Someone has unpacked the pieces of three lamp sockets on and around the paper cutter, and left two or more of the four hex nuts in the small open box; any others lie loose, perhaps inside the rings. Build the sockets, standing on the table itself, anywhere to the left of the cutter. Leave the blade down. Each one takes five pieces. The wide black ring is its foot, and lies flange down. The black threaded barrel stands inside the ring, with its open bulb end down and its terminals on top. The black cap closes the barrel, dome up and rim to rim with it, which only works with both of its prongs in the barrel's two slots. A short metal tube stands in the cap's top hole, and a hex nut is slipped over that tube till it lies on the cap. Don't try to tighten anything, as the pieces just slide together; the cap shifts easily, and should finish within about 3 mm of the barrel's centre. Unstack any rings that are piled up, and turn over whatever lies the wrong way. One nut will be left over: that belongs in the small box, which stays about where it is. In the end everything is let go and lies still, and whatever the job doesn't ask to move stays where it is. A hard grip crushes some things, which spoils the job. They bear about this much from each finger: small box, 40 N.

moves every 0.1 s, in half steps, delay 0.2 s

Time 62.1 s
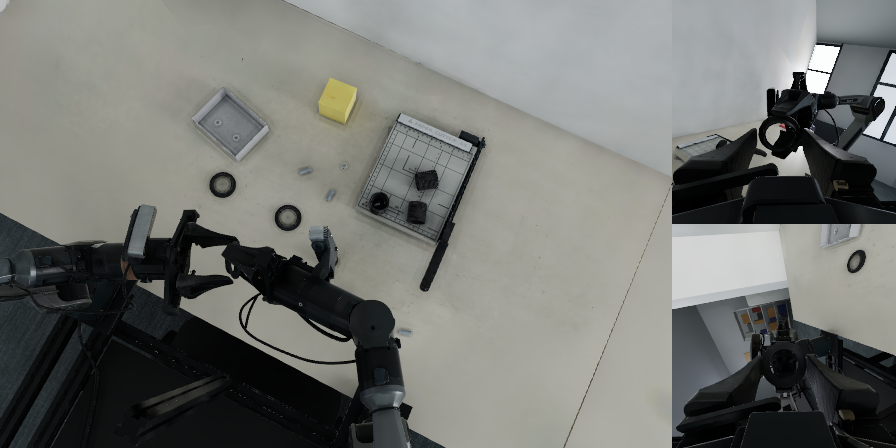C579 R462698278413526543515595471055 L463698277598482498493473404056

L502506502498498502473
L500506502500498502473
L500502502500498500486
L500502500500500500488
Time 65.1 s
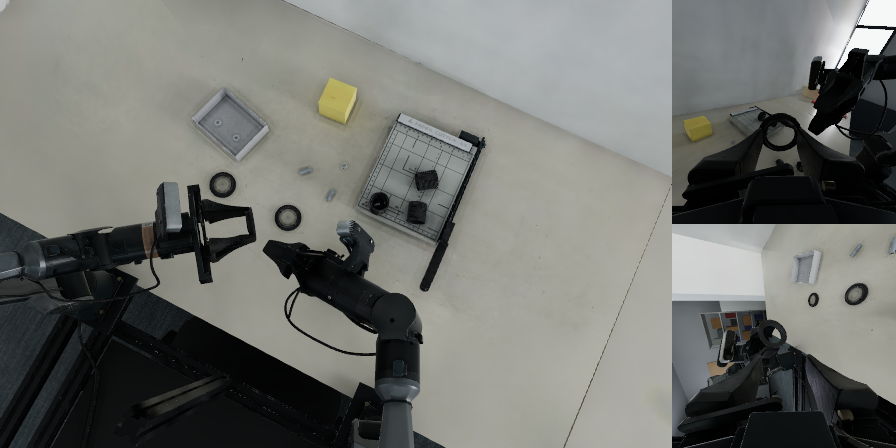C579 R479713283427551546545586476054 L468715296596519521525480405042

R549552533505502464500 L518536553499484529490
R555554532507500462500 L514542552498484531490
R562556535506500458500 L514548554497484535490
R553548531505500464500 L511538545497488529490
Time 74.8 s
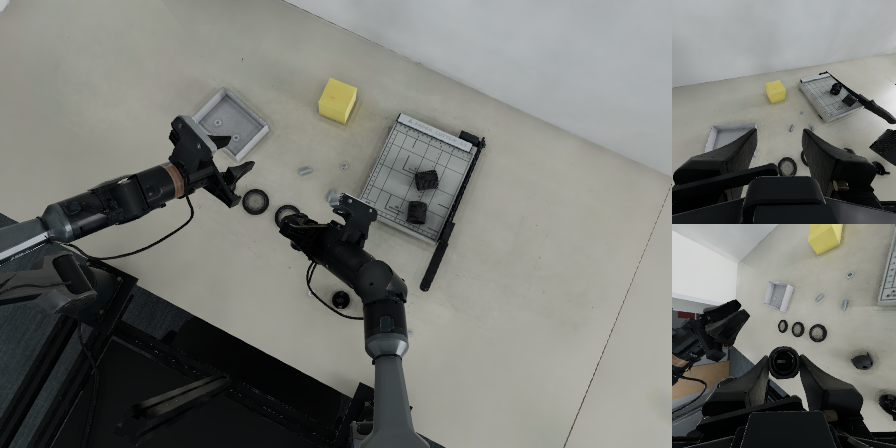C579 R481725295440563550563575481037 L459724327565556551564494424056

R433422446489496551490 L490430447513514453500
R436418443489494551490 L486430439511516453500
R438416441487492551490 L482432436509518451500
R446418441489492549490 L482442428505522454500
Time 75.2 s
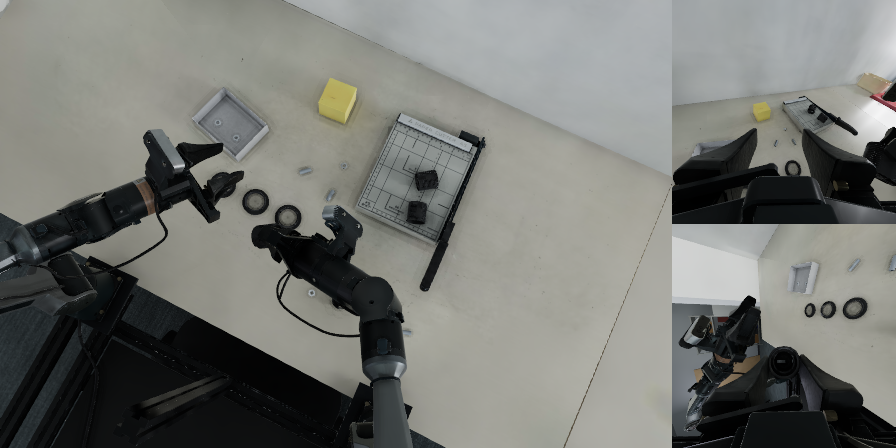C579 R471713288426547549540588476037 L457713319581533549555485418056

R452418442489490549490 L483452420504526458500
R465436454493492536490 L488468437503520471500
R476460468496492523490 L485474434501522473500
R486480480498494511490 L482478426499526474500
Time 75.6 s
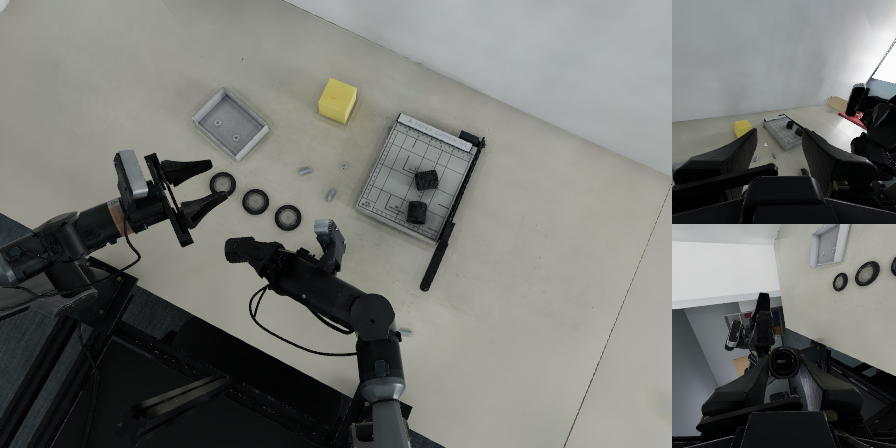C579 R464701280416530545519594472037 L454704308591512540541477412056

R491490483499494506490 L484484430499524476500
R491492485499494504490 L483490424498528478500
R491492485499494504490 L481492420498528480500
R491492487499494504490 L481494424496528480500
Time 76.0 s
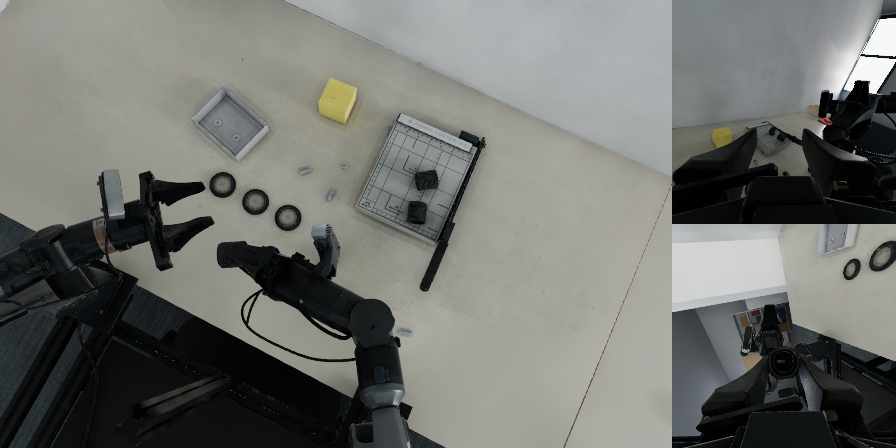C579 R463700280415528545516594471037 L451700298596499529528474407056

R494492489501494504490 L484496430497526482500
R497494493 L488496437495524485500
R497496496 L489498445495520487500
L493500463496514491500
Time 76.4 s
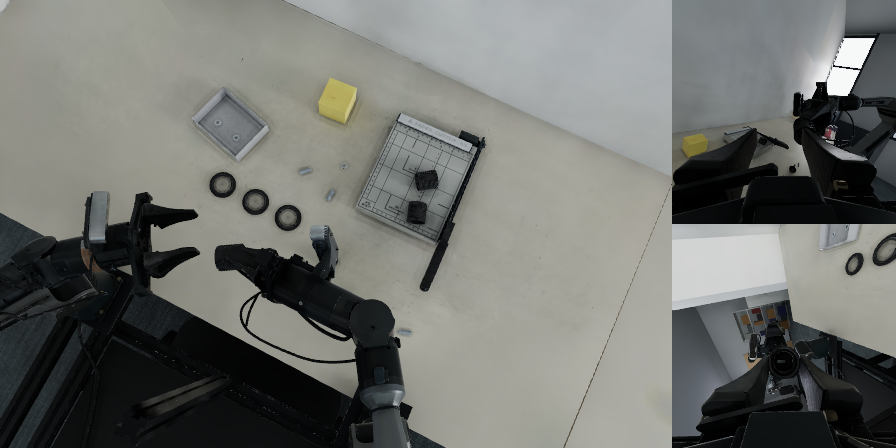C579 R462699278414526543515595471037 L448699286598489515512473404056

L497500472497510493500
L499500476497510493500
L501500482497508494500
L506506489496504499500
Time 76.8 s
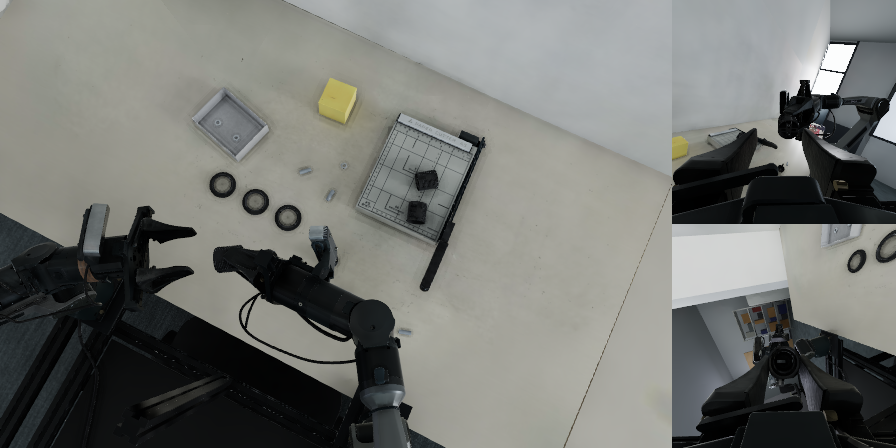C579 R462699278413526543515595472037 L447698280599485508503472404056

L510508490494502501500
L513514493494500503500
L516516501495498505500
L519514502494496503500
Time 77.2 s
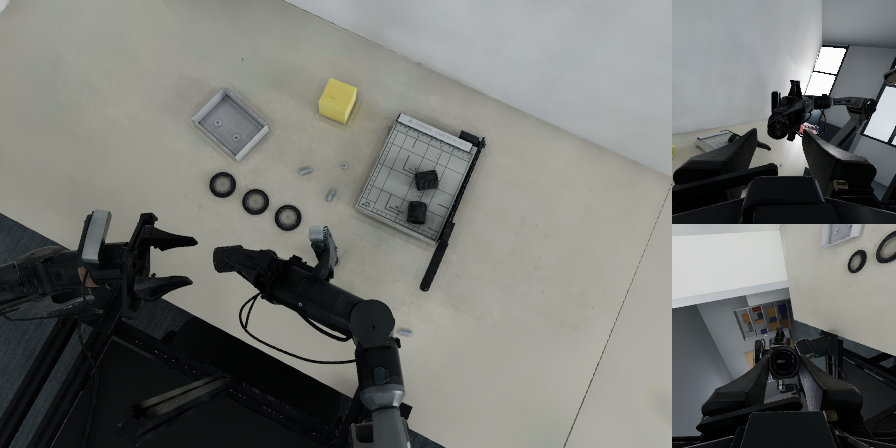C579 R462698278413526543515595472037 L448698277598483504500472404056

L518514501
L513510502
L507506505
L503504504
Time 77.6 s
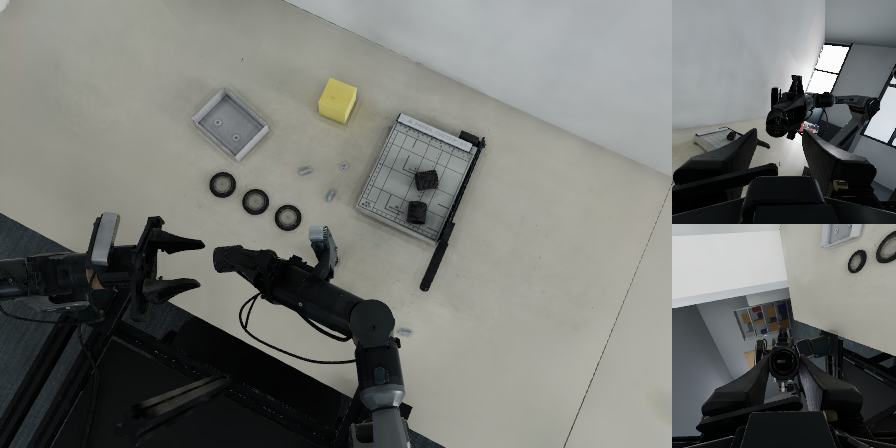C579 R462698278413526543515595472037 L451700277599485506501471404056

L502502502
hold
hold
hold
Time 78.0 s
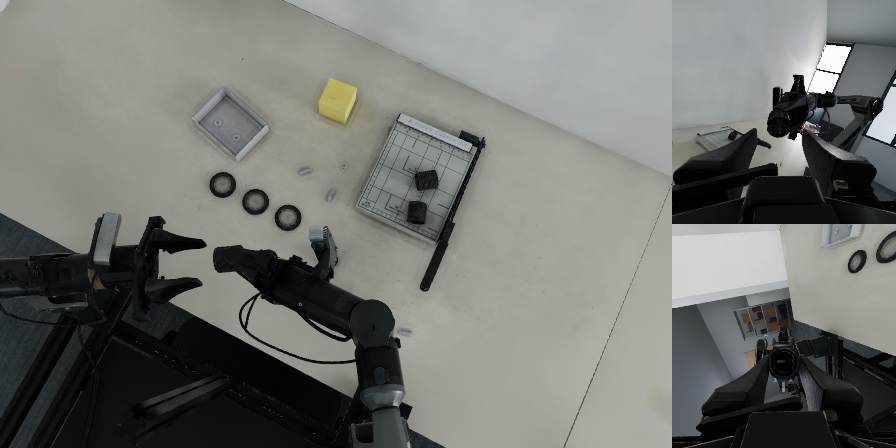C579 R462698278413526543515595472037 L451700277599485506501470405056

hold
hold
hold
hold
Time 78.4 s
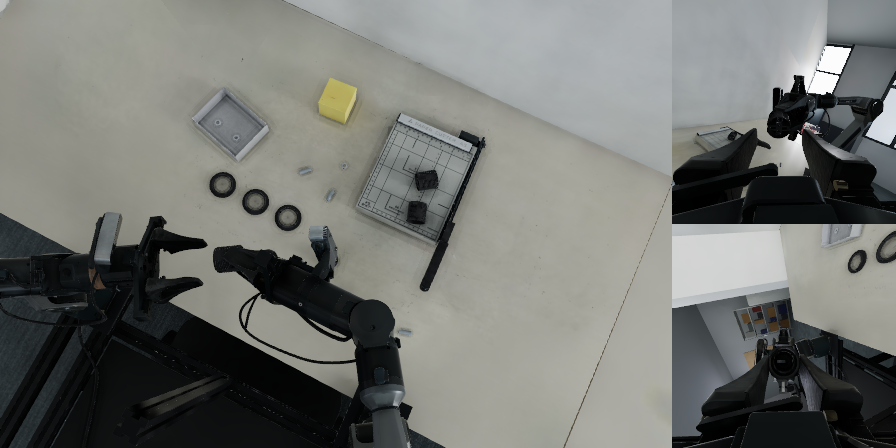C579 R462698278413526543515595472037 L451699277599485506501469405056

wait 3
L507496505504498499500
L514490508506496497500
L522490506504496497500
L527488503
L518486501
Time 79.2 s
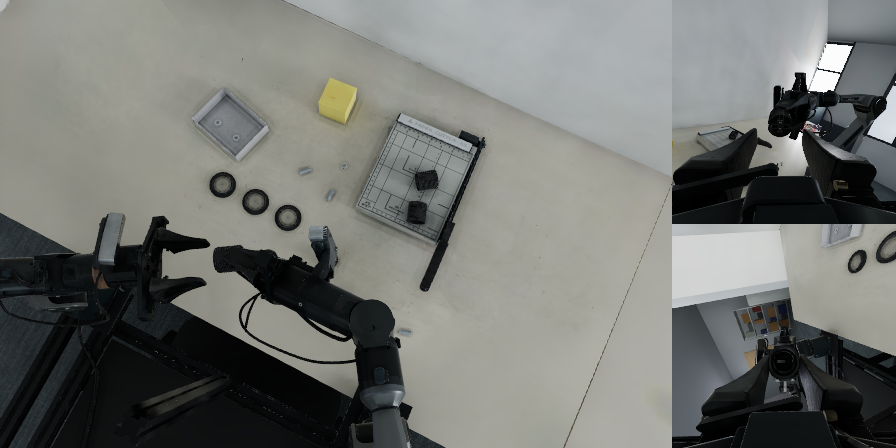C579 R462698278413526543515595472037 L453701278599486507503471404056

L518486501
L518486501500500498500
L518486501
L516486501
